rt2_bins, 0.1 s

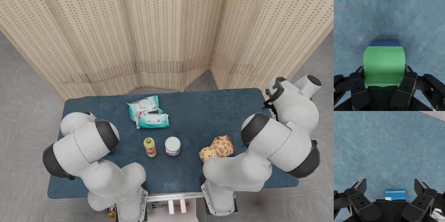R 314 -574 234, 0 17 -99, -95 -32 -5, 85. L 289 388 63, -14 -10 -99, 59 -81 0, 58. Camera -153 38 1222, 49 -3 -87, -9 -100 -2

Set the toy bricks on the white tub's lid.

0 128 128 128 128 128 128 0 131 124 138 128 128 126 201
